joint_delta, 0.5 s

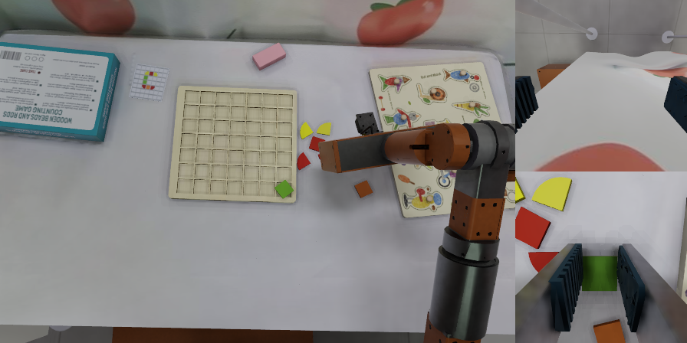R joints 122 -87 -89 -86 5 101 -9, 513 -291 31, 29 4 -96, 15 -99 0, 23. L joints -68 19 -145 130 -125 -103 35, 262 466 350, -1 2 -100, 100 -1 -1, 88. Camera 321 -107 656, 24 -2 -97, -2 -100 2

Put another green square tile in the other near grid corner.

R518499501470499544504496 L500503500495499500502500
